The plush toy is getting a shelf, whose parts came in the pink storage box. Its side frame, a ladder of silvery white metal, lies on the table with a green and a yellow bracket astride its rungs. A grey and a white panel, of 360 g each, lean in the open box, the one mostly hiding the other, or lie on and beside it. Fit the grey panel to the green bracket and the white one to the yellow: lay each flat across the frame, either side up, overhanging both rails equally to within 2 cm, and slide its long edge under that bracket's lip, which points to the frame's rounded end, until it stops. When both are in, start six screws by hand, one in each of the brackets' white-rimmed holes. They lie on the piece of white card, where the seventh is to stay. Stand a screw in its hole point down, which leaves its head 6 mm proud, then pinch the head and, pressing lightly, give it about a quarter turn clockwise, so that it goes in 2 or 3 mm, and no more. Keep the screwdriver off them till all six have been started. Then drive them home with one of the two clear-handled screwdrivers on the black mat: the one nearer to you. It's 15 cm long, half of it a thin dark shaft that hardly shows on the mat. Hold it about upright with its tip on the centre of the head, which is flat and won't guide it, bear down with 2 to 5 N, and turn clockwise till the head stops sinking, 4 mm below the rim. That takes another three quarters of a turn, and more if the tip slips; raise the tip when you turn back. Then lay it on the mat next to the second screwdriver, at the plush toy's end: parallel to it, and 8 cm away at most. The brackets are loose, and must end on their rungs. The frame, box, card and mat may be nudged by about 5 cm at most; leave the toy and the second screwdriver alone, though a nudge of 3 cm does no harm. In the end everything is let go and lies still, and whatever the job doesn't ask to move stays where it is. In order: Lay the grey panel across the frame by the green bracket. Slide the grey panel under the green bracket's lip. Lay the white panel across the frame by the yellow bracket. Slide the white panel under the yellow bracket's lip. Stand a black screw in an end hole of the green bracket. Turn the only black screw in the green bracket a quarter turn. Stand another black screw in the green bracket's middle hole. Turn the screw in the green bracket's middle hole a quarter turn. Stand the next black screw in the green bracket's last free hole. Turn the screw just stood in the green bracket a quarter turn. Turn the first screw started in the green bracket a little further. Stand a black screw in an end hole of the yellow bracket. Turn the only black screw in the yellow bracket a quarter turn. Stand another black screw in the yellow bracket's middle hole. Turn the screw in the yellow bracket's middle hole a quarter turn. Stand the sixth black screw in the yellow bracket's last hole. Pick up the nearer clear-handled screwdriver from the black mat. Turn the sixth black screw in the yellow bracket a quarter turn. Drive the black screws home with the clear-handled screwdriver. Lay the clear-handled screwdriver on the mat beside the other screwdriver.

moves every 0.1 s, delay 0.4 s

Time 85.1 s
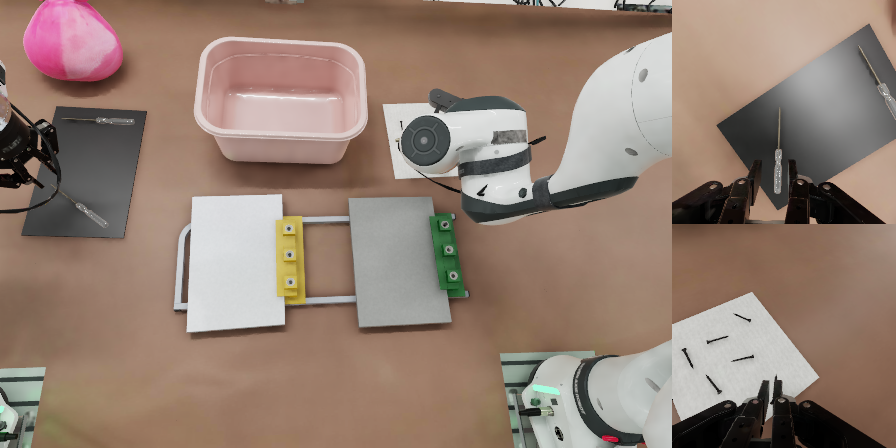C568 R581700369538584540586485450006e605557284 L391690341500600500557500582027e368547253

R499487464470492507495
R498486456464489510495
R495484448456487514495
R492485448456486517495
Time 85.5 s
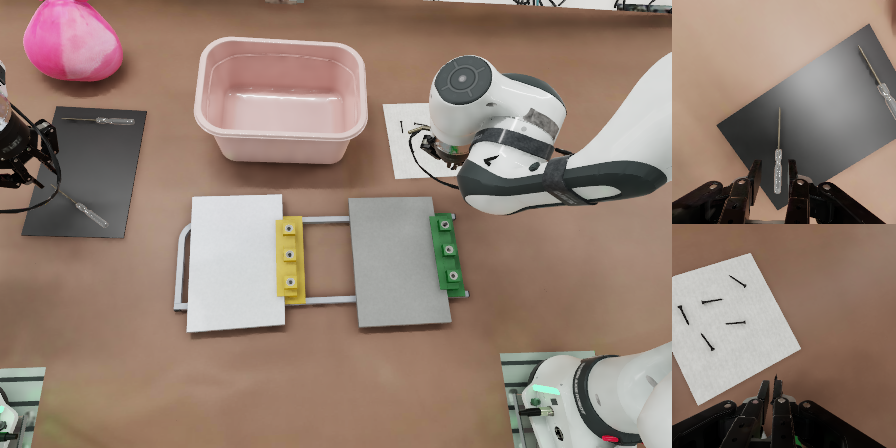C568 R582694359529594517591478464006e613551278 L391690341500600500557500582027e368547253

R490487449457487518495
R489495452462489518495
R487503454466491517495
R486514457472494513495
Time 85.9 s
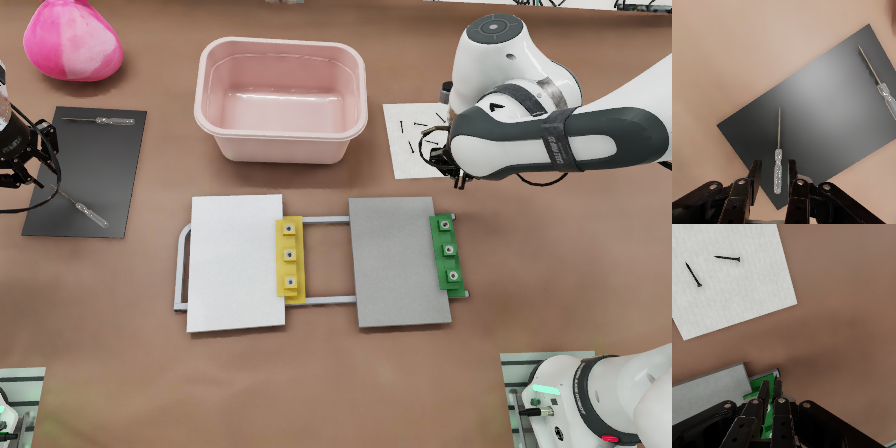C568 R583691345519597482596478483006e616551277 L391690341500600500557500582027e368547253

R486519459477495511495
R486524469485497507495
R487526477491499504495
R489521486494501502495
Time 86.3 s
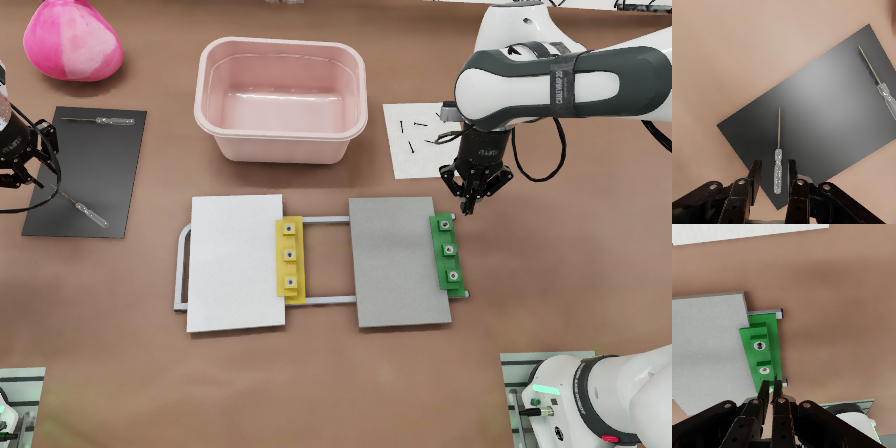C568 R583688330507586449600492501006e616552281 L391690341500600500557500582027e368547253

R490518492497501502495
R492512495498502502495
R492508496498502502495
R492505496498502502495
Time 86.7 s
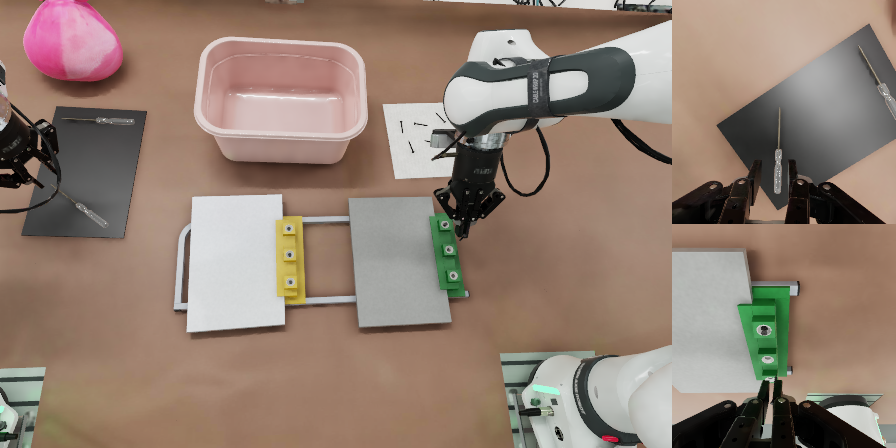C568 R581696321505578438600499506006e614555287 L391690341500600500557500582027e368547253

R492504496498502502495
R492503496498502502495
R492503496498502502495
R492503496498502502495
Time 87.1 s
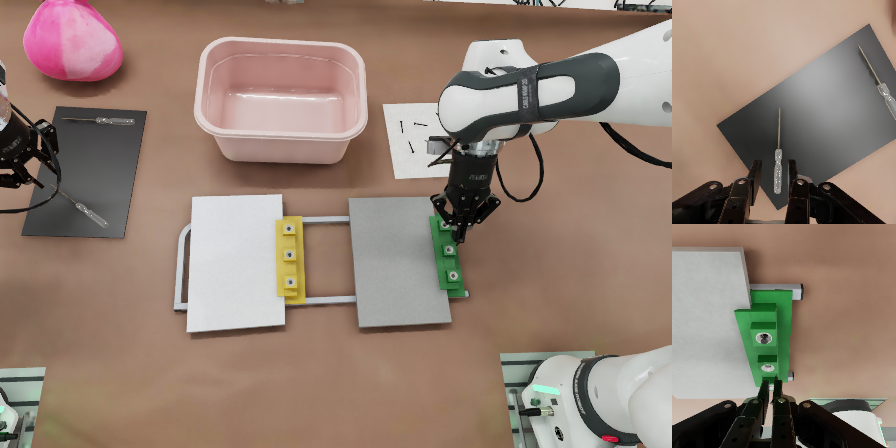C568 R581698320505578438600499506006e613556289 L391690341500600500557500582027e368547253

R494503497
R496503498
R498502500
hold
hold
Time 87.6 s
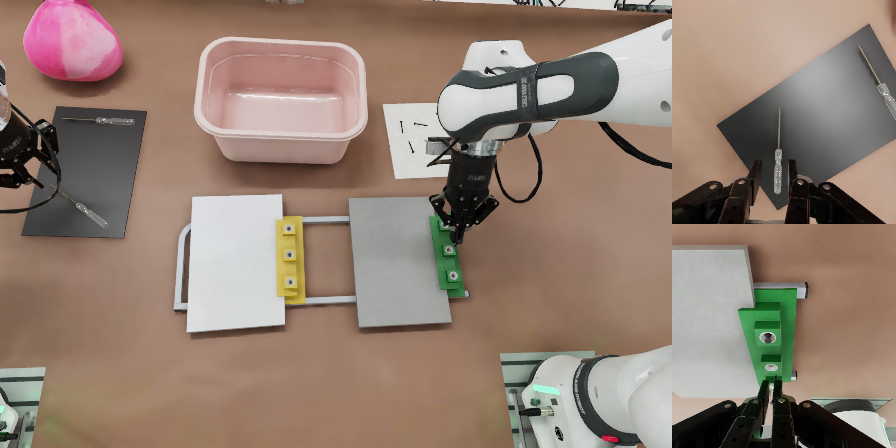C568 R580698320503577437600500505006e613557289 L391690341500600500557500582027e368547253

R499499502
R499499502
R499499502
R499499501
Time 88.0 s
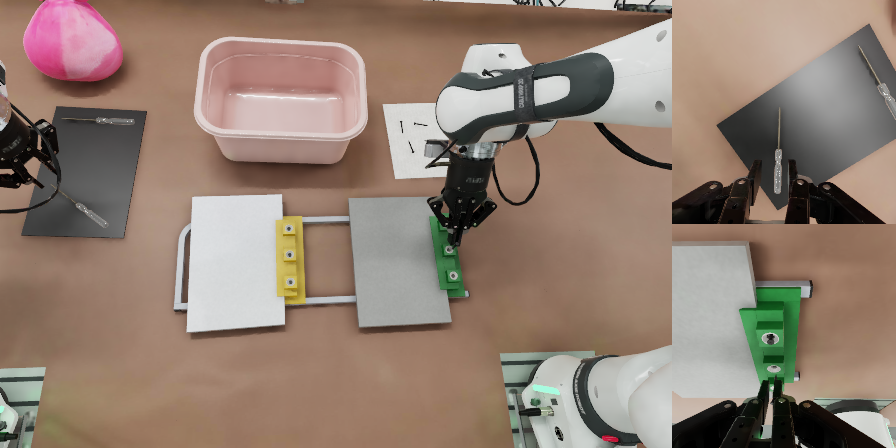C568 R580699319503577436600500505006e612557290 L391690341500600500557500582027e368547253

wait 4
R500502500
R500505500
R500508500
R500510500
R500511500
R499511500
R499510500
R499509501
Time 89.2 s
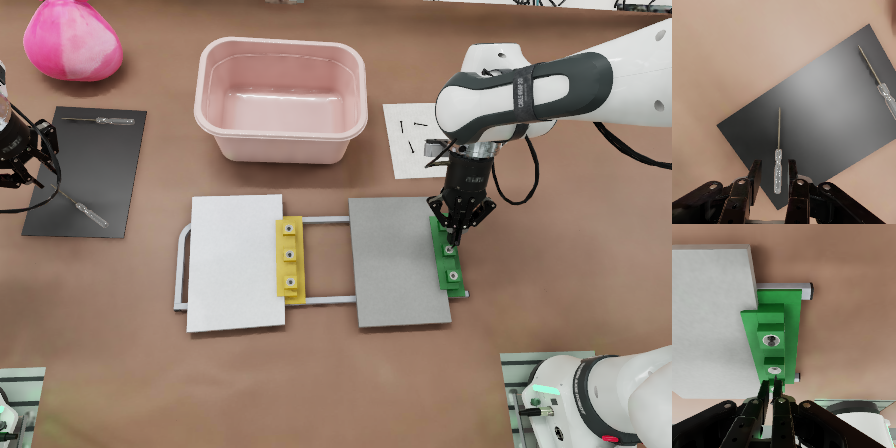C568 R579700319503577436600500505006e612557290 L391690341500600500557500582027e368547253

R499508501
R500506501
R500505501500500500530
R500503501500500500530
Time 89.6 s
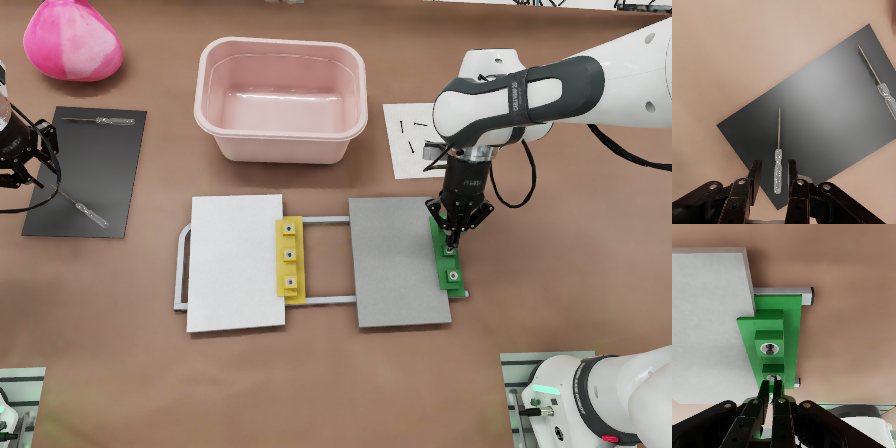C568 R580702319503577436600500505006e612558292 L391690341500600500557500582027e368547253

R500501501500499500530
R500498501500499500520
R500493500500500500507
R500489500
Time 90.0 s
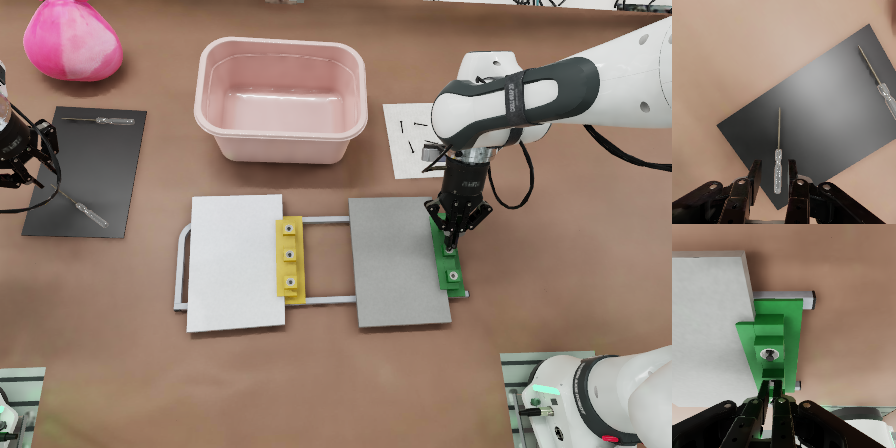C568 R579704319503577436600500504016e611559293 L391690341500600500557500582027e368547253

R501488498507500500500
R501488496514500500500
R502488493526500501500
R505487488535500500500
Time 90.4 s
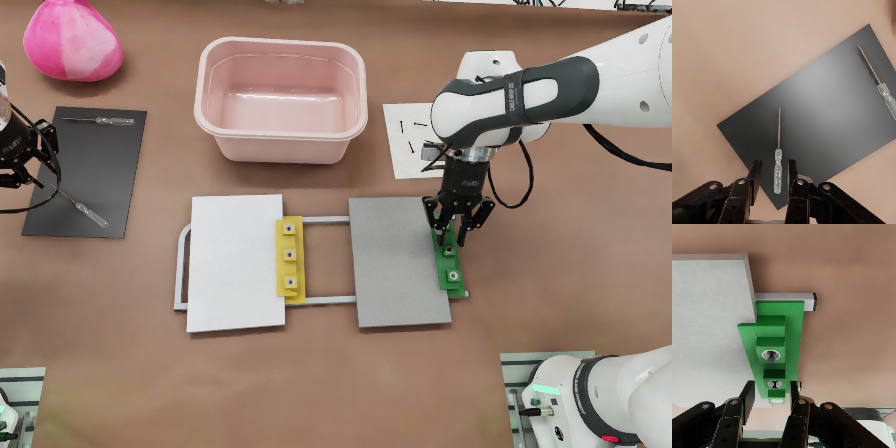C568 R579703320503577436600501505036e611559292 L391690341500600500557500582027e368547253

R509486482539500499500
R512486479539500499500
R514488480535500499500
R515492484530500499500
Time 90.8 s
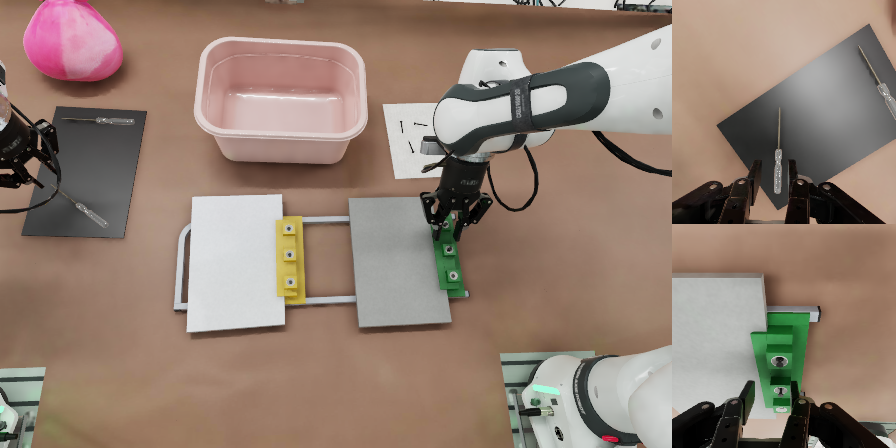C568 R577704323500585447600503505036e613556287 L391690341500600500557500582027e368547253

R514495488523500499500
R511497492517500499500
R508501494511500499486
R506504496506501499486
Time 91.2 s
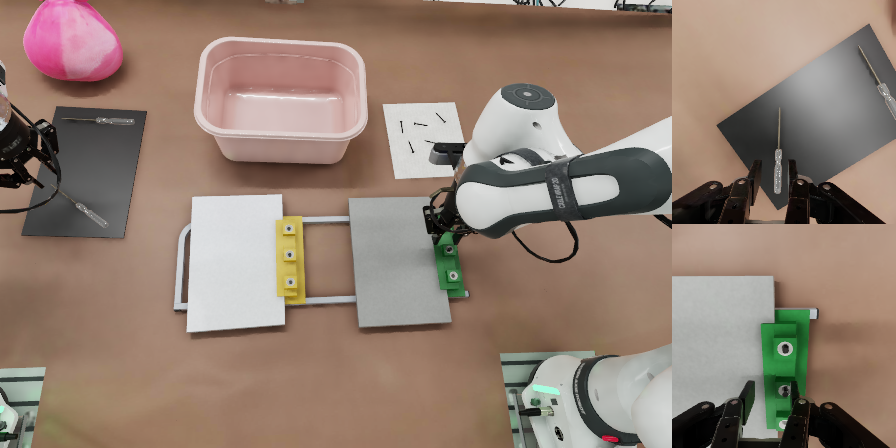C568 R576703321499598481600502505036e618548269 L391690341500600500557500582027e368547253

R506504497504501499487
R506505497
R505505497
R504506496
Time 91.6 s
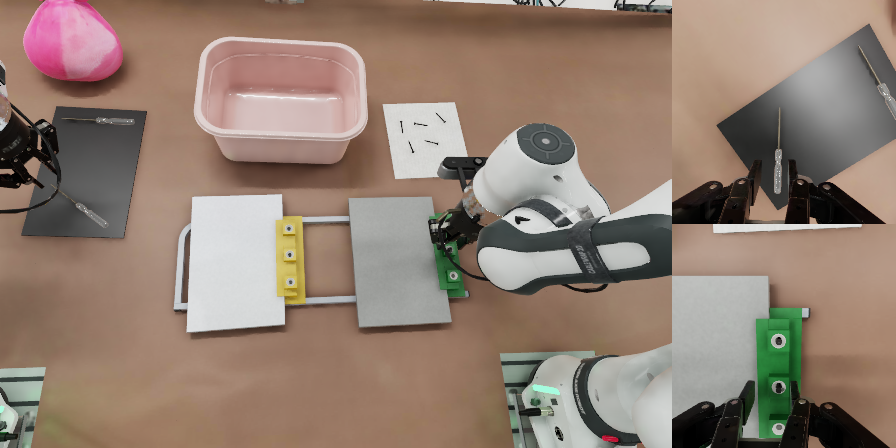C568 R578703319499600497600501505030e620546262 L391690341500600500557500582027e368547253

R504506496
R504506496
R504505496
R503503496
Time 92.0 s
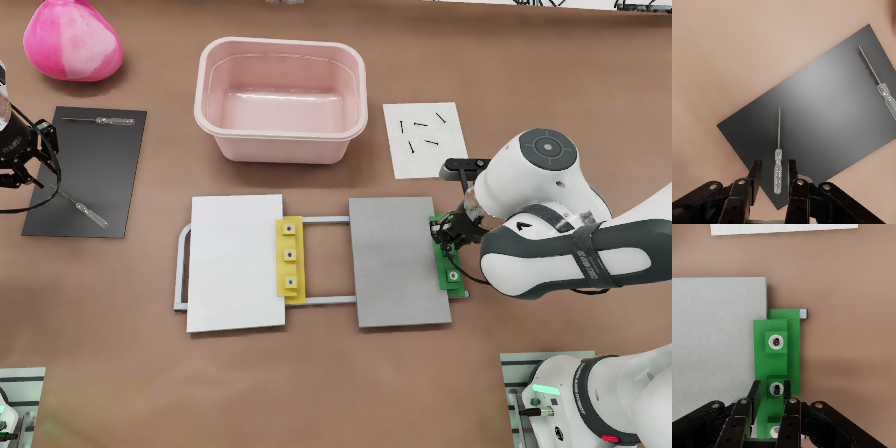C568 R579704319499600498600501505023e620546262 L391690341500600500557500582027e368547253

R503503496
R503502496
R503502496
R503501497
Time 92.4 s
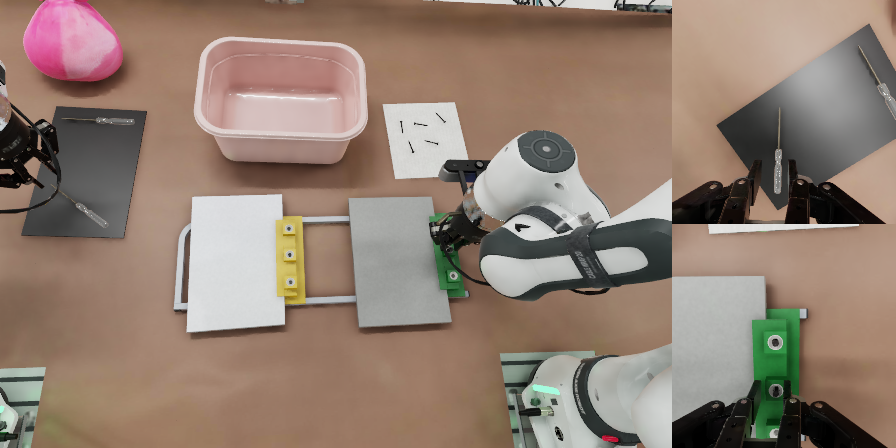C568 R579705319499600498600501505023e620546263 L391690341500600500557500582027e368547253

R502500499
hold
hold
hold
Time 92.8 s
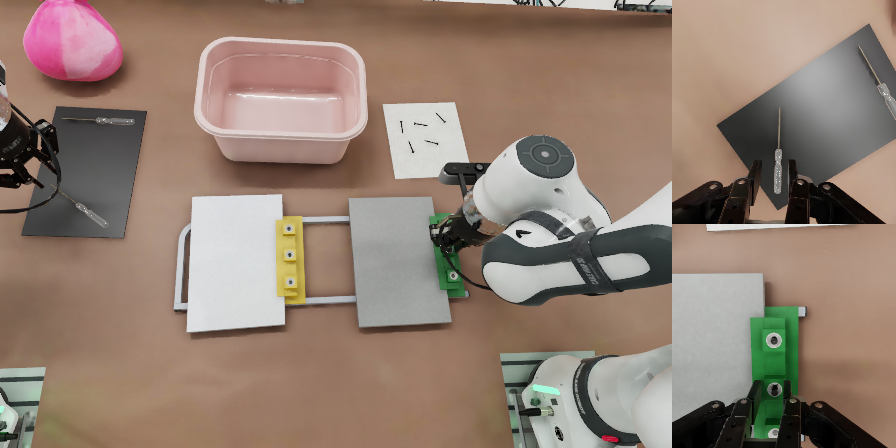C568 R579705318500600500600500505023e620546263 L391690341500600500557500582027e368547253

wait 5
R499499500500500500478
R499499501500500500478
R499501501500500500478
R499502501500500500492
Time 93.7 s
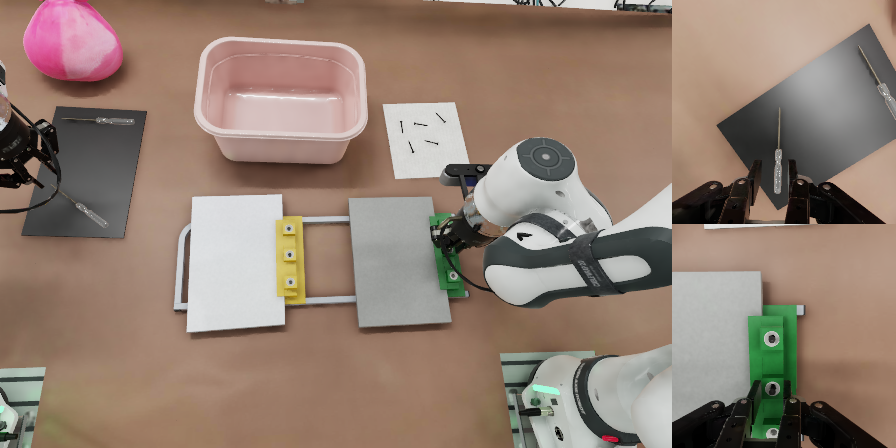C568 R580706318500600500600500505023e620546263 L391690341500600500557500582027e368547253

R499503501500514500495
R499504500500527500495
R499505500500546501495
R500505501500560501495
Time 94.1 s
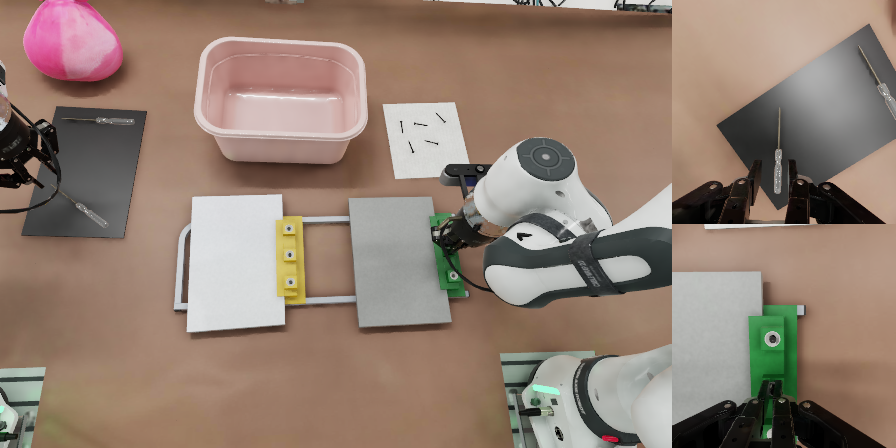C568 R580706318500600500600500505006e620546263 L391690341500600500557500582027e368547253

R500506501500569501495
R500506501499574501495
R500506501499576501495
R500506501499576501495
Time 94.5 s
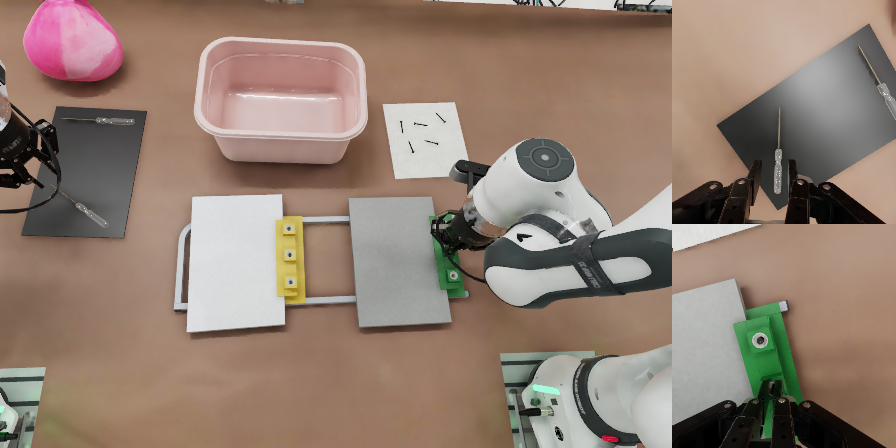C568 R579706318500600500596500473006e620546263 L391690341500600500557500582027e368547253

R501506501499568501495
R501506501499559501495
R501505501499540502495
R501505501498525502495
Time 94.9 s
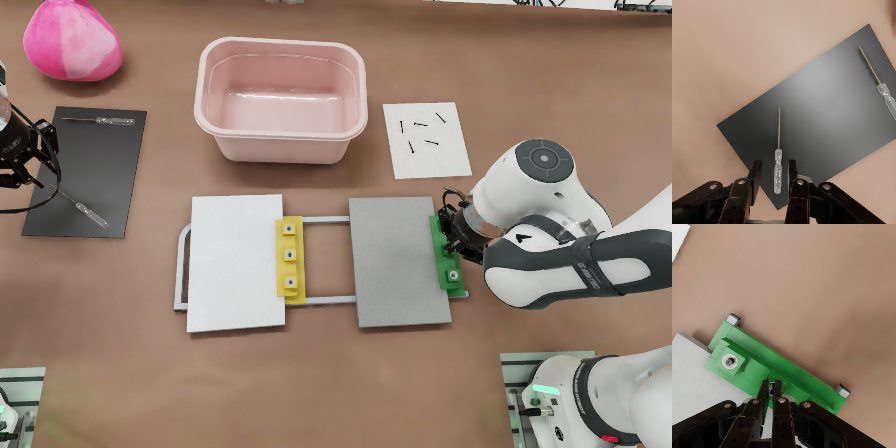C568 R579706318500600501551501414006e619547263 L391690341500600500557500582027e368547253

R501503500498513502495
R501502500498507501495
R501501500499504501520
R501500500499503501520
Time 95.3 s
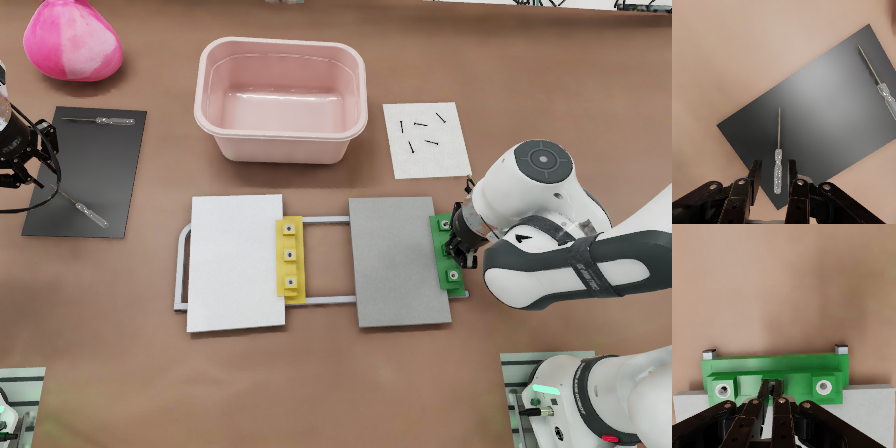C568 R579706318501600502496502400006e619547263 L391690341500600500557500582027e368547253

R501499500499503501520
R501497500499502501510
R500494499
R499490498
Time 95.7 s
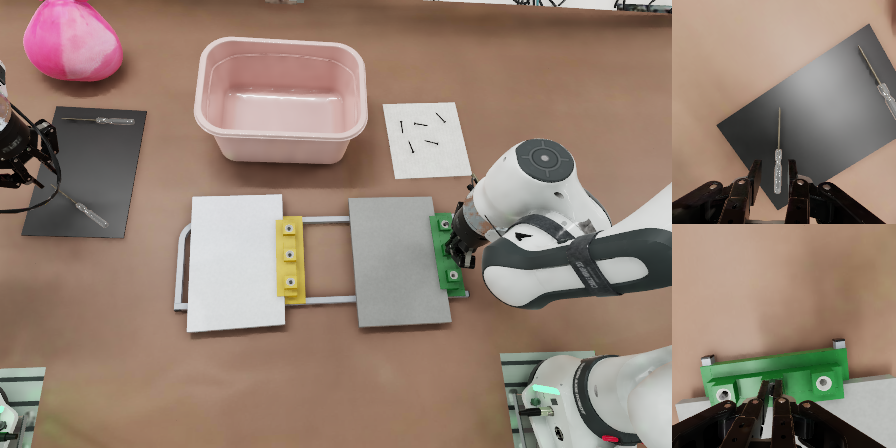C568 R579706318500600501491501400015e619547263 L391690341500600500557500582027e368547253

R499490498
R499491497
R499493496
R499495495
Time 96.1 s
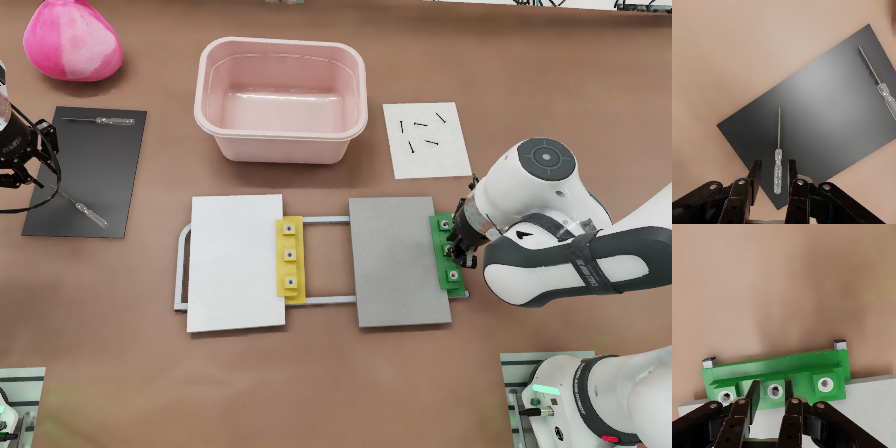C568 R579706319500600502490502401025e619546263 L391690341500600500557500582027e368547253

R499497496
R499498497
R500499498
hold
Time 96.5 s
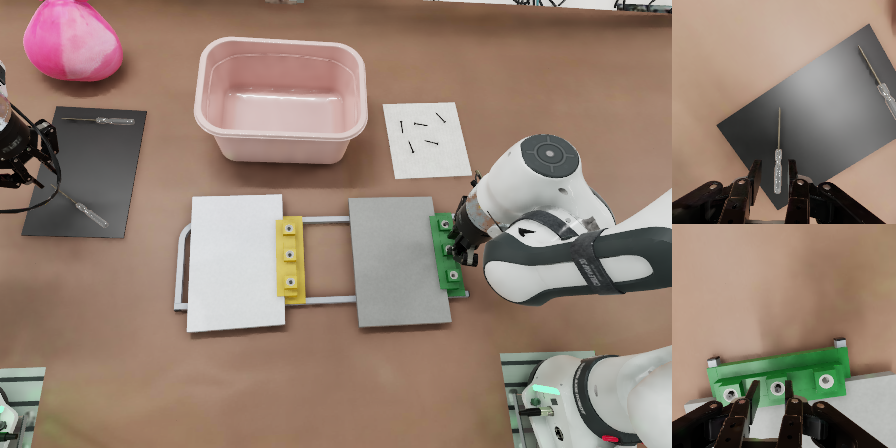C568 R579704319500600501489501401025e620546261 L391690341500600500557500582027e368547253

hold
hold
hold
hold
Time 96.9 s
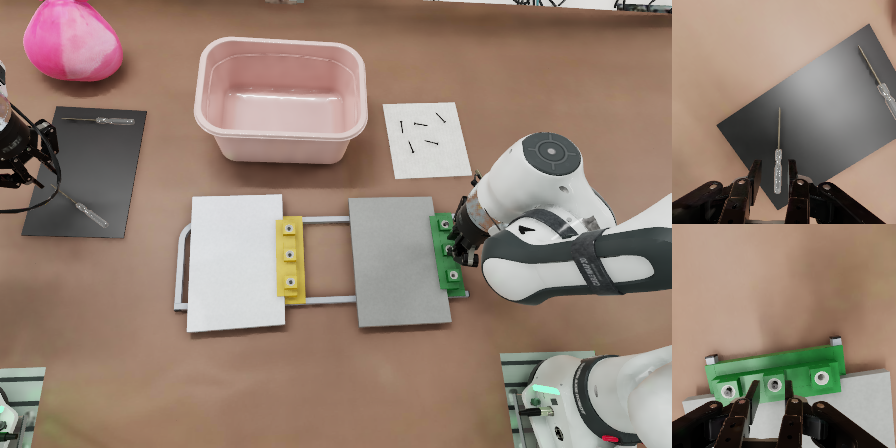C568 R579703318500600501490501401025e620546260 L391690341500600500557500582027e368547253

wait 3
R500487511500493501500
R500474521501486503500
R500470536502470505500
R498470547504457507500
R497479549506449508500
R497488548507446508500
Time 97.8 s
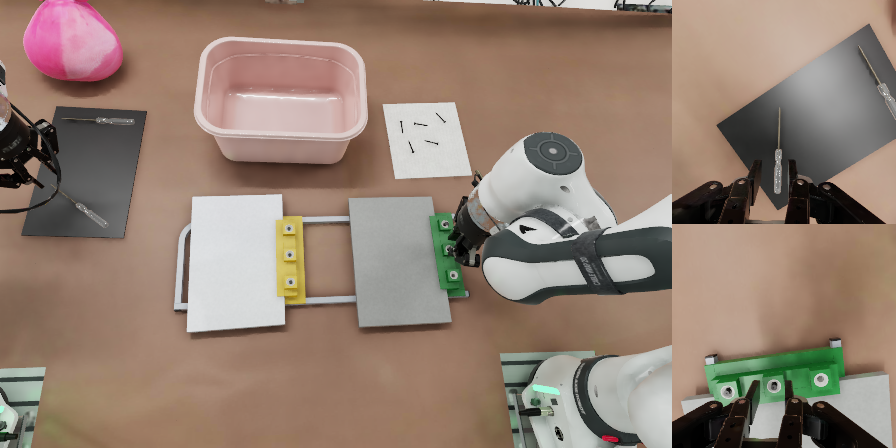C568 R579703319499600500494500400025e621546259 L391690341500600500557500582027e368547253

R496496545508445507500
R495501545510445507500
R495506546512445506500
R495510548513445505500
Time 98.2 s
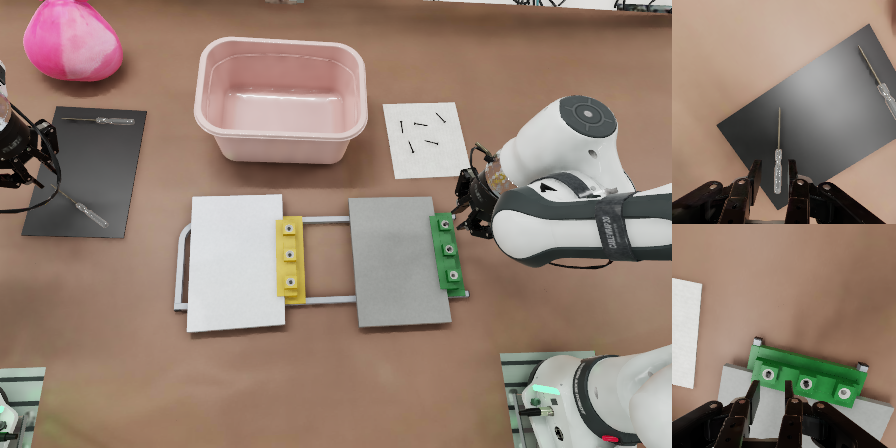C568 R581693332489599504541508409025e625545256 L391690341500600500557500582027e368547253

R497513549515445504500
R498515550516445503500
R498516551518445503500e477511546
R499517552520445503500e477512546
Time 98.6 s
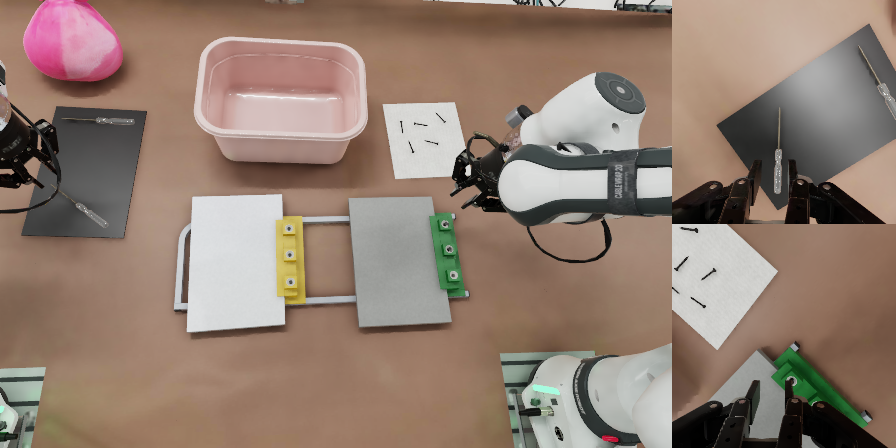C568 R580690339479598505575519437025e626545259 L391690341500600500557500582027e368547253

R500518551520447502500e478513547
R500517545517457501500e480513542
R502518546518456501500e481514543
R503520547519457501500
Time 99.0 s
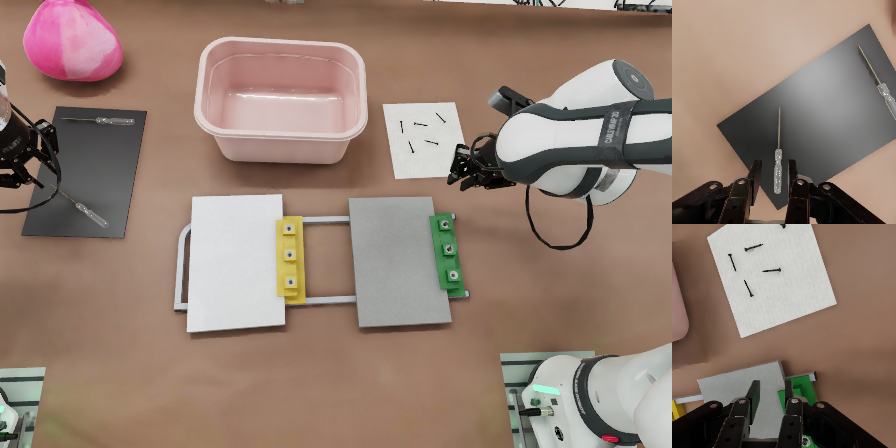C568 R579690348470595507594530483025e624546265 L391690341500600500557500582027e368547253

R504519539514468500500
R504521541515466500500
R504523544518462500500
R503525549522457501500
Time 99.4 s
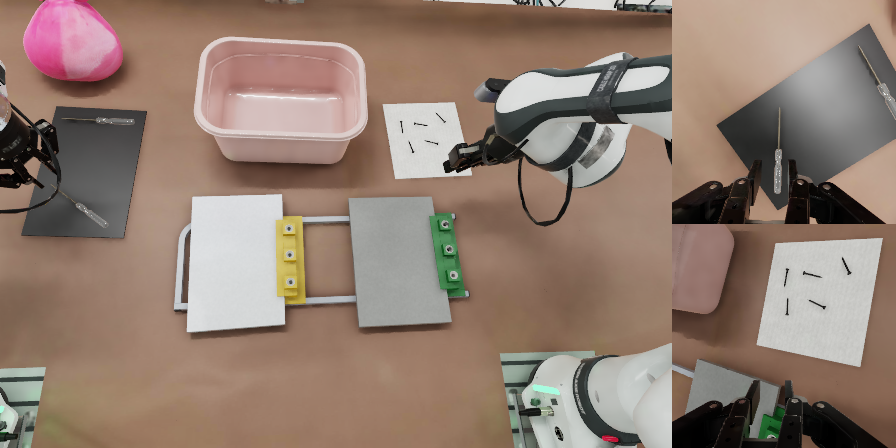C568 R578691358462592511587532538025e621548272 L391690341500600500557500582027e368547253

R504529552522459500500
R504533553522461500500
R503539550517469499500
R503544546513476499500
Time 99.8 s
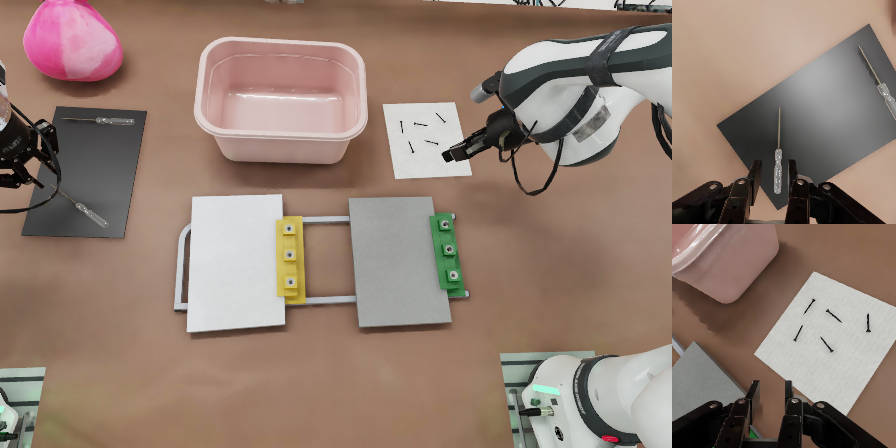C568 R579692366456589512568524570025e619550278 L391690341500600500557500582027e368547253

R502547537507486499500
R502548529503493499500
R502542520
R503535514
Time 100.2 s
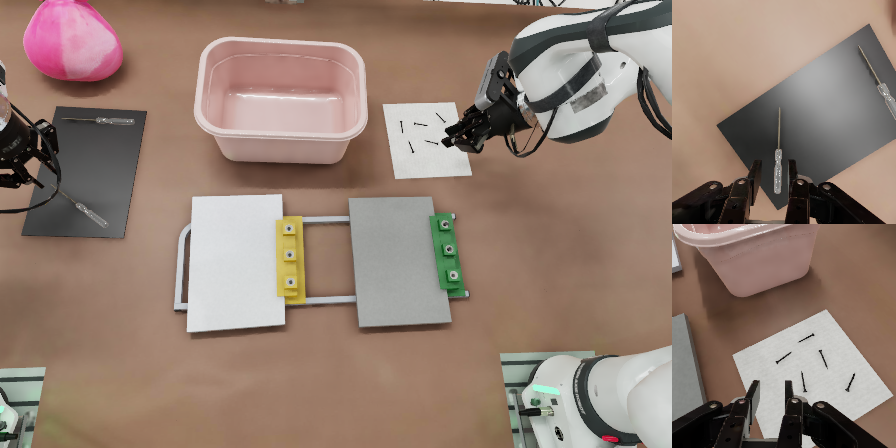C568 R579696378449585514535505594025e618555288 L391690341500600500557500582027e368547253

R504527511
R505520510
R505517509
R506517509
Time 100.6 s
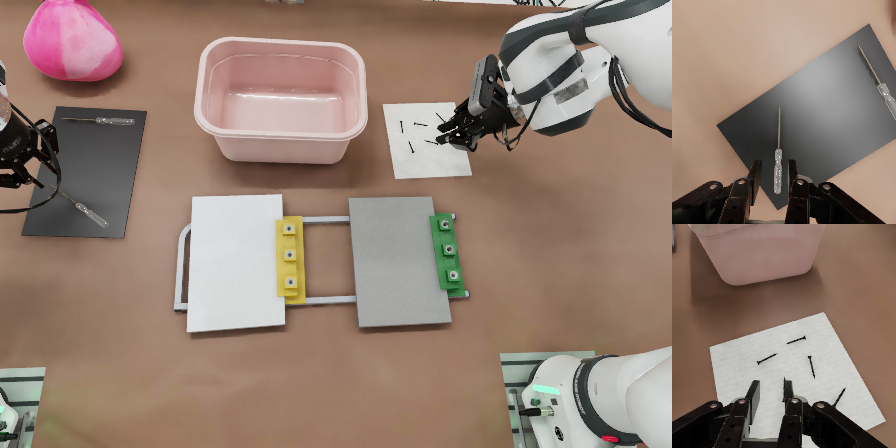C568 R579704384448584514525499597025e616560297 L391690341500600500557500582027e368547253

R506517508
R506518508
R506518507
R505515505
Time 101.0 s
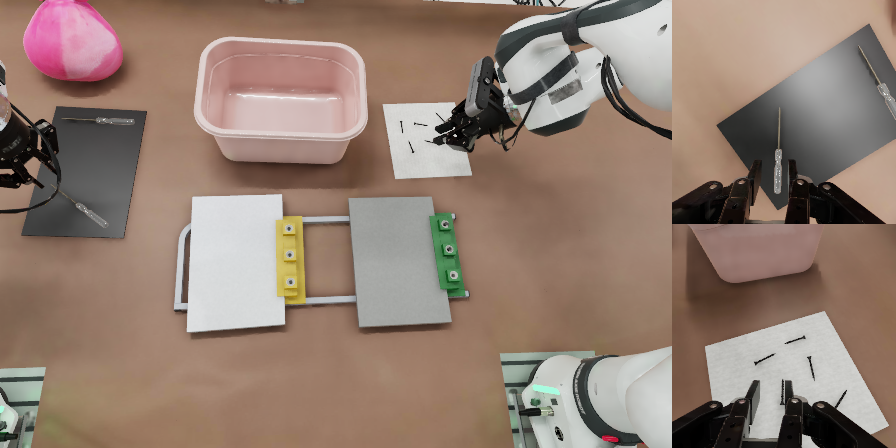C568 R578706385448584514524499597025e616562299 L391690341500600500557500582027e368547253

R503511503
R501505502
R499499500
R499495499
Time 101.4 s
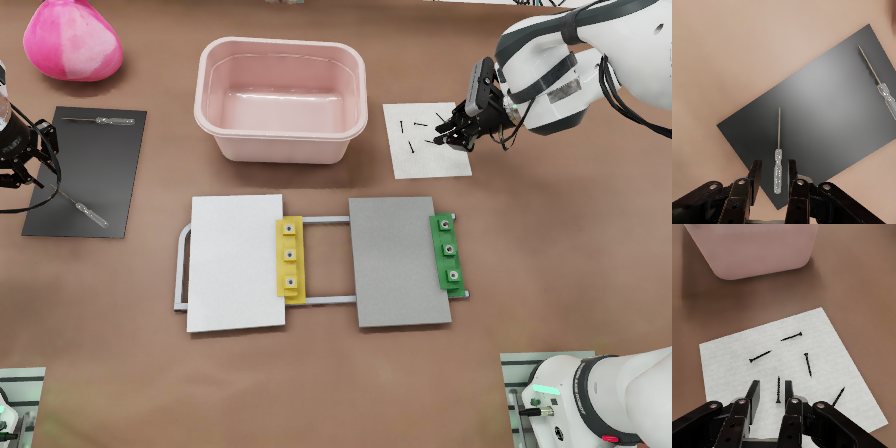C568 R579708386448584514526500597025e616563301 L391690341500600500557500582027e368547253

R500495498
R501495497
R501495497
R501495497
